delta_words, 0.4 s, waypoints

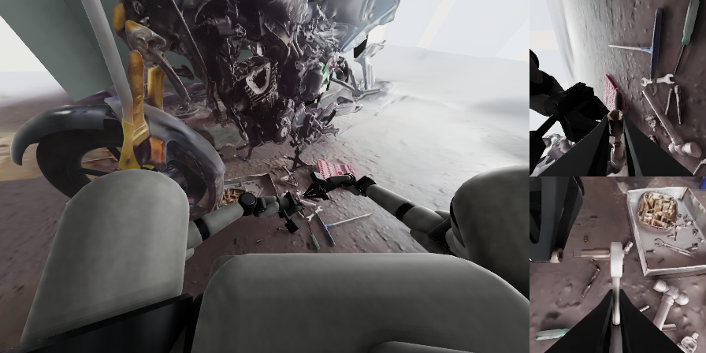R 192 558 420, -81 58 -10, -13 -1 99, 7. L 156 536 348, 85 47 22, -47 88 -8, 14. Base. Camera 750, 0 71 70, 100 0 0

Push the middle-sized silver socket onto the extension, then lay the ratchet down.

R right 1 tipaway 0 close 7 L left 2 up 1 away 7 tipaway 0 close 14 B500500500
